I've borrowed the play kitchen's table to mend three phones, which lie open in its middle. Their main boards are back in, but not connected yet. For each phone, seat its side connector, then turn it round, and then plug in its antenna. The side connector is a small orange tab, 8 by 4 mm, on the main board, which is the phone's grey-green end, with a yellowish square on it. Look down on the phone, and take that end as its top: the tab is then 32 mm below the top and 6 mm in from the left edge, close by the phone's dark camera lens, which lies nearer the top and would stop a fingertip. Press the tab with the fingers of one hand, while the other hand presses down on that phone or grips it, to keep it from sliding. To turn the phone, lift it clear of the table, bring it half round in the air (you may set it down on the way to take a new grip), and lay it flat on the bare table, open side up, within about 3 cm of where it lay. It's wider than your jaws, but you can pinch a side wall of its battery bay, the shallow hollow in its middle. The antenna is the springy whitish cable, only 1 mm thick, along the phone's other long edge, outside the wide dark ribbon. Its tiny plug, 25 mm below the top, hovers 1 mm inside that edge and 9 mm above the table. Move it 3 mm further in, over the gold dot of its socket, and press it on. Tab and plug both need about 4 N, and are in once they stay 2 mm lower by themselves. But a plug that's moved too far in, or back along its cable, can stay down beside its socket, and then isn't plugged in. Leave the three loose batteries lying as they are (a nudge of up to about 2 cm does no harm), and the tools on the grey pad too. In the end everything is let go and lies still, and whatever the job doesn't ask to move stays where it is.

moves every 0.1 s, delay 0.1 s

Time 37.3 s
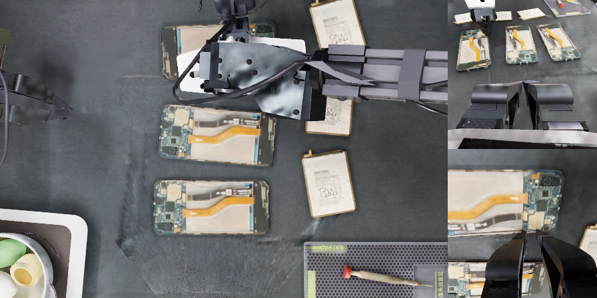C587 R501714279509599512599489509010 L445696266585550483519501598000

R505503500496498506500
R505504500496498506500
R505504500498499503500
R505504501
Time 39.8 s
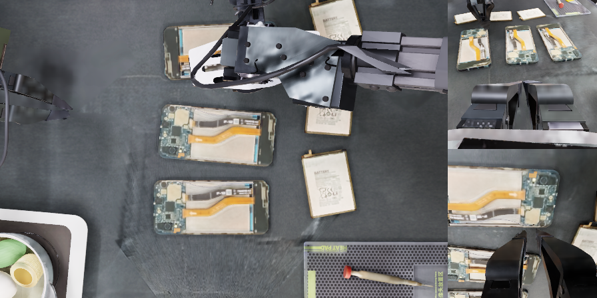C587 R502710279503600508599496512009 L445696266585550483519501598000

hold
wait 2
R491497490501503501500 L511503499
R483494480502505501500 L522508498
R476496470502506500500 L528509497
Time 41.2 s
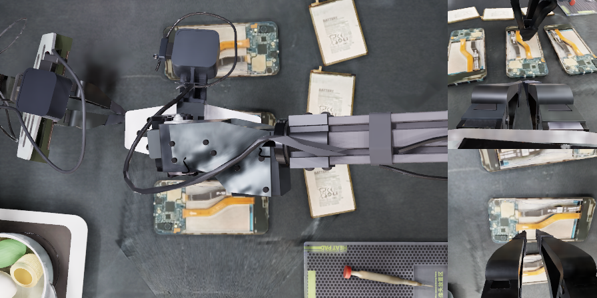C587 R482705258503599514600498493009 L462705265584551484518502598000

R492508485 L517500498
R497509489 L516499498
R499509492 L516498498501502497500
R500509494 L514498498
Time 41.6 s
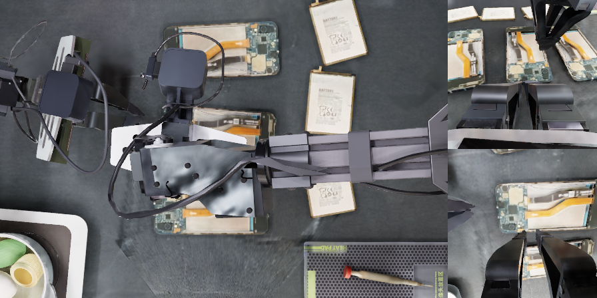C587 R480706255504599515600497491009 L466707265584551484518502598000

R499509494 L513497499
R500509494 L513497498
R500508494501500499500 L513497497
R500508494 L513497497
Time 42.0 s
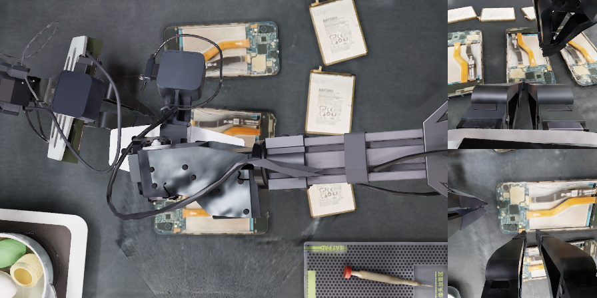C587 R479707254504599515600497490009 L469708265584551484518502598000

R500508494 L510496498
R501508494 L508494498
R501507494 L506494498
R501506495 L506494498
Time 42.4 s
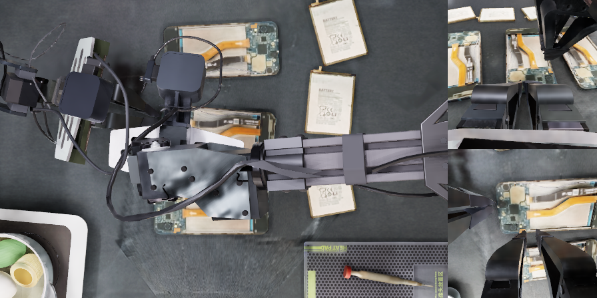C587 R479707254504599515599498490009 L471708265584551484518502598000

R501506495 L506494499
R502506495 L505493499
R501505495 L504494498
R500503498 L503496499
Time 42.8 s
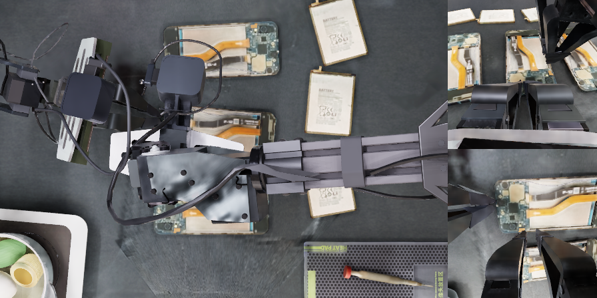C587 R479709253505599515600497491009 L471708264585551483518502598000

L502496500
L502497501
L501497501
hold
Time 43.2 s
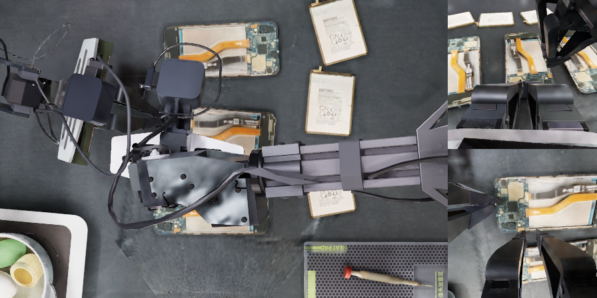C587 R480709253505599515600497491009 L472707264585550483519501598000

hold
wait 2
R500502500 L504504500
R500504499 L507508500
R500505499 L508511499
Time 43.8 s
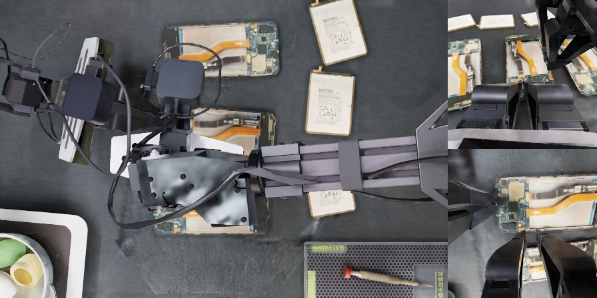C587 R479710253505599515600497491009 L473707265586549484519500598000

R500504498 L506510497
R501504498 L503510497
R501504498 L501511497
R500504499 L500511498
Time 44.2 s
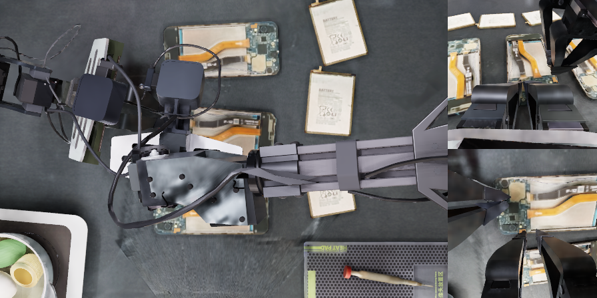C587 R479711253505599515599497490009 L475710265586549484519500598000

R500503498 L499511498
R501503499 L498511498
R501502498 L498510498
R501502498 L498508498
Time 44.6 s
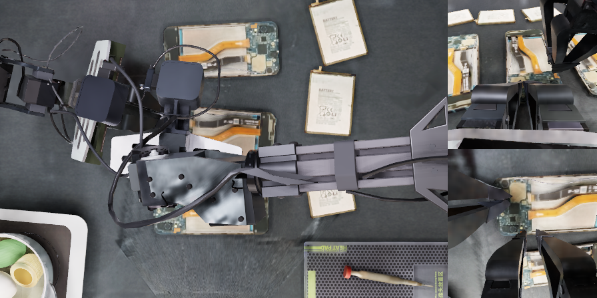C587 R479712253505599515599497490009 L475712265586549483519500598000

R501502498 L498506498
R502501498 L497506498
L497507499
L497507498
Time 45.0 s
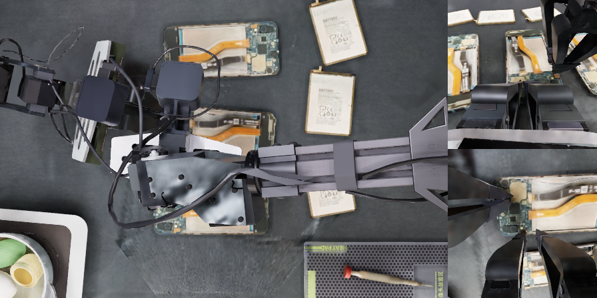C587 R479712252505599515599497490009 L475712265586548483519500598000

L497506499
L497505498
L497506499
L497506499
L497506499
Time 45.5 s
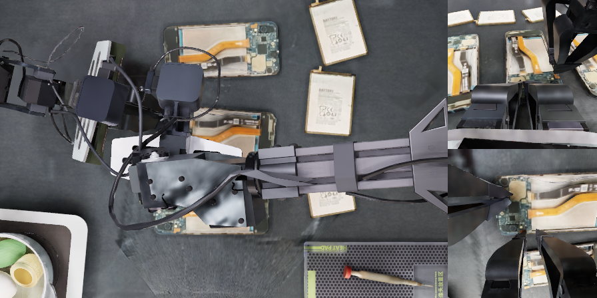C587 R479712252505599515599497491009 L475712265586548483519500598000

L497506499
L497505499
L497505499
R499501501500501500500 L497506499
R499502501 L497505499
R499503501 L497506499
R499504501 L497506499
R500505501 L497505499
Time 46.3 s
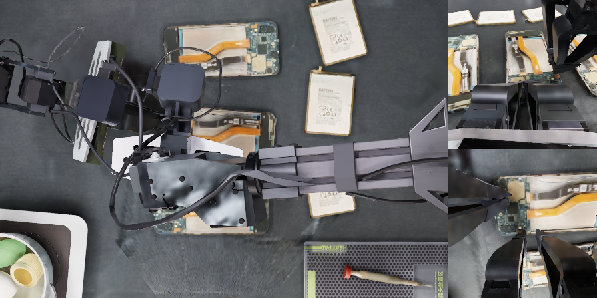C587 R479712252505599515599497490009 L475712265586548483519500598000

R501506501 L497506499
R502507501 L497505499
R503506500 L497505498
R502505501 L497505499
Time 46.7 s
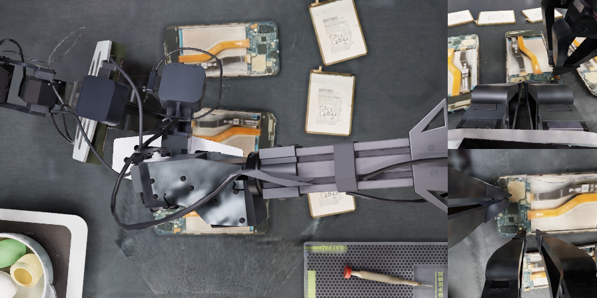C587 R479713252504599515599497490009 L475712265586548483519500598000

R502504501 L497505498
R502504501 L497505498
R502504501 L497505498
R502503501 L496506498
R502503501 L497505498
R501503501 L497505498
R501503501 L497505498
R501503500 L497505498
R501503501 L497505498
R503499501500499499500 L496500499
R503495500500498499500 L495494500
R504492500500493499500 L485489501
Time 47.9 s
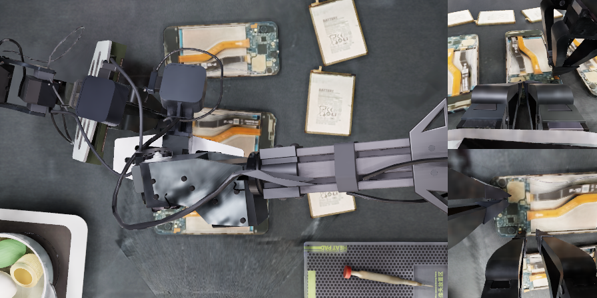C587 R480713252505599515599497490009 L475712264585549483519500598000

R505491499500488499500 L477485502
R505490498500485501500 L466484502
R504488498500484502500 L461485502
R502489497500488502500 L468490501
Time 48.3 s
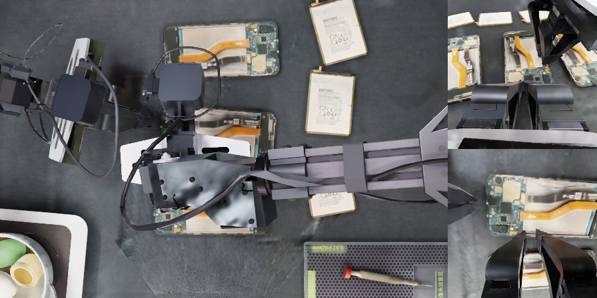C587 R483712252504599516600495507009 L466706264585549483520499598000

R502489497500487502500 L470491492499498501500
R504490498500484501500 L468490484499497501500
R502491498500488501500 L476493486
R499492499500481499500 L479495478499498501500
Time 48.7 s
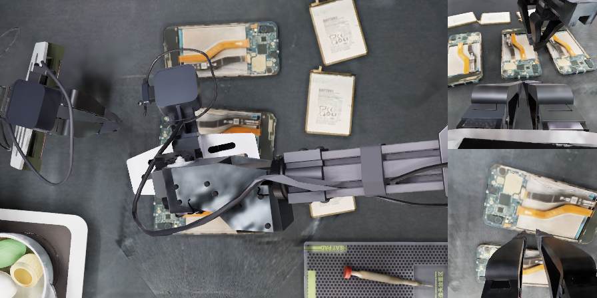C587 R484711252501599517597495522009 L457702261586549485518499598000

R499494499500471497500 L477495472499497501500
R498494498500474497500 L480496473
R497494498500472497500 L479497473499497502500
R497494498500468496500 L477497473499496502500
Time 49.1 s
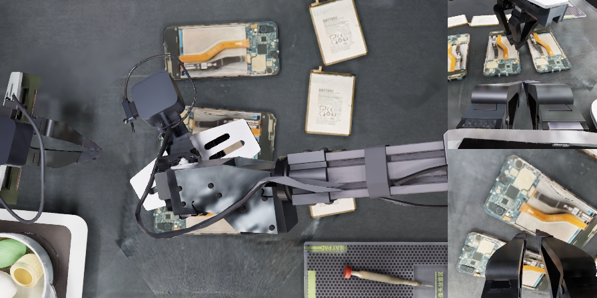C587 R485711252501599517584490553009 L452699253587549488515499599000

R496493499500474497500 L479497474499498502500
R497494499500477497500 L480499478498497502500
R497494499500478498500 L482500483499495502500
R496494498500479498500 L483500482499497503500
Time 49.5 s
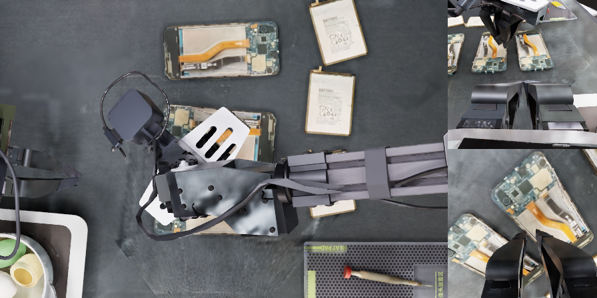C587 R485711252501599517561486578009 L447696244587548490512498599000

R496494498500482499500 L484502486499497503500
R496494498500487500500 L488503493498497503500
R498495498498487503500 L492504497
R500495497496484506500 L495504501
